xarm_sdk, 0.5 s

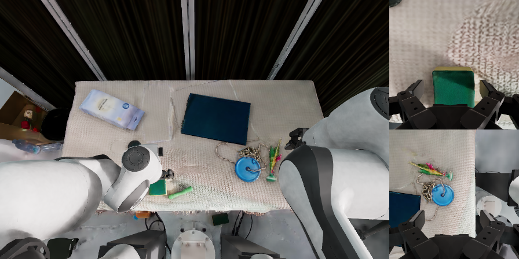R 331 -251 317, 0 -1 -100, -100 -3 0, 85. L 313 162 37, 2 1 -100, 13 -99 -1, 85. Camera 185 6 879, 38 2 -93, 6 -100 1
right.set_servo_cartesian([330.7, -251.3, 317.4, 179.8, -0.4, -88.5])
right.set_gripper_position(849)
left.set_servo_cartesian([313.0, 162.4, 36.5, -179.4, -1.0, 7.2])
left.set_gripper_position(850)

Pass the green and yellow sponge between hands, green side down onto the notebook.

left.set_servo_cartesian([316.2, 158.8, 21.5, -180.2, 0.0, 7.7])
left.set_gripper_position(450)
